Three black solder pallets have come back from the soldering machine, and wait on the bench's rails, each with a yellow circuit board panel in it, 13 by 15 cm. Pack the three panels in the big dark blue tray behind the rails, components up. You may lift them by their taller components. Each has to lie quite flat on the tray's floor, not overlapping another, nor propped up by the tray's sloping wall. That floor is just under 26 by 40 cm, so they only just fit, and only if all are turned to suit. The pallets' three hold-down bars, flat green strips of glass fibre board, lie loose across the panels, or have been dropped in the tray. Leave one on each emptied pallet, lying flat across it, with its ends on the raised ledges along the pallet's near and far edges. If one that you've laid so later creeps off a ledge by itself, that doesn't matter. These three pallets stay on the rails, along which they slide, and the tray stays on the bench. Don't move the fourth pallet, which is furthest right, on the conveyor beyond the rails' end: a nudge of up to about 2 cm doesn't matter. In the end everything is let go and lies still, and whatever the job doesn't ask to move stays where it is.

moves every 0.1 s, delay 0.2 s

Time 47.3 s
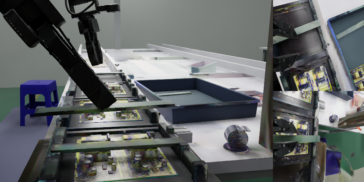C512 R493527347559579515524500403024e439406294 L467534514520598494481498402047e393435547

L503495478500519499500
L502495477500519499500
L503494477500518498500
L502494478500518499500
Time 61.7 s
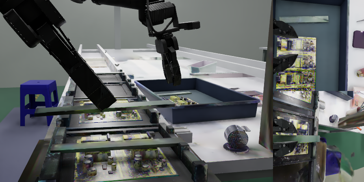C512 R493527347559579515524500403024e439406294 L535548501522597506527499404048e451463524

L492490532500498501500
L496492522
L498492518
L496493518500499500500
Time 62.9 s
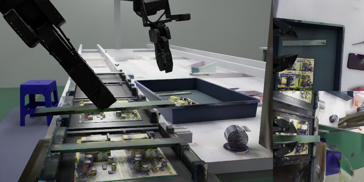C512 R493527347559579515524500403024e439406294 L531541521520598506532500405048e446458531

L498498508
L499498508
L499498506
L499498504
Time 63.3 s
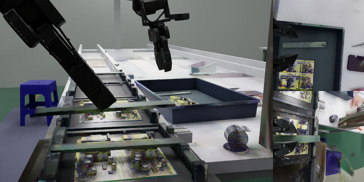C512 R493527347559579515524500403024e439406294 L530540523520598506532500405048e445457532

L499499503
L500499502
L500499502
L500499502
L499500502
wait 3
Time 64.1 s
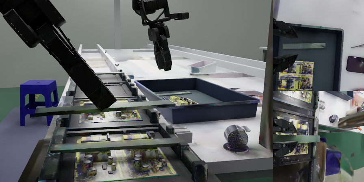C512 R493527347559579515524500403024e439406294 L530540524520598507532500405048e445457532

hold
L504512502500499500500
L508524503
L509532501
L509531501
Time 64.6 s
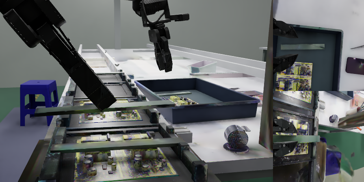C512 R493527347559579515524500403024e439406294 L531543526520598507532500405048e446457531

L505520501
L503516501
L504517501
L504517500
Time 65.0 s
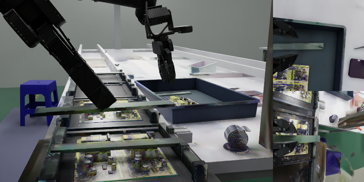C512 R493527347559579515524500403024e439406294 L534553526520598507533500405048e451460526

L503515500
L502509500
L501507499
L501508499
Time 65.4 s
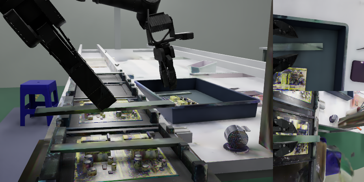C512 R493527347559579515524500403024e439406294 L536559527520598507533500405048e454462522

L500508499
L500507498
L500506499
L500507498
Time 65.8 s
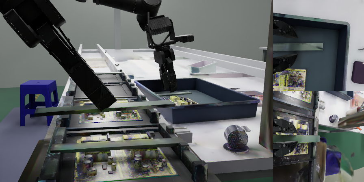C512 R493527347559579515524500403024e439406294 L536561527520598507533500406048e455462521

L500507499
L500505498
L500502499499499500460
L500501499499499500460
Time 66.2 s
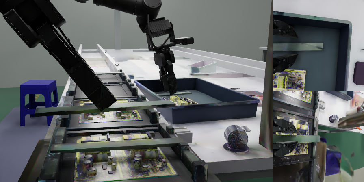C512 R493527347559579515524500403024e439406294 L536563527520598507533500406048e455463520

L501501498500500500462
L501501498500500500478
L501501498500500500478
L500501498500500500477
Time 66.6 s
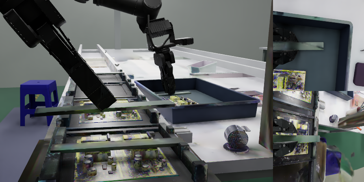C512 R493527347559579515524500403024e439406294 L536563527520598507533500406023e455463520

hold
hold
hold
hold
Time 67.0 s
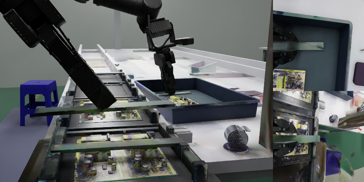C512 R493527347559579515524500403024e439406294 L536563527520598507533500406024e455463520

L500488500
L500476500
L502467503
L503464503
L500463499
L497462497
